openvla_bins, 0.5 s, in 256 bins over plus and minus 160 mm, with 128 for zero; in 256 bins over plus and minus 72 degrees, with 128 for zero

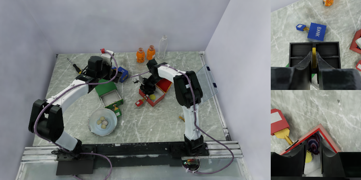R 69 20 1076, -52 55 65, -7 -79 61, 26. L -147 -110 957, 32 -43 84, 93 33 -19, 7. Camera 952, 0 -52 -85

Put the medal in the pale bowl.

128 109 93 128 128 128 0 128 128 128 128 128 128 0
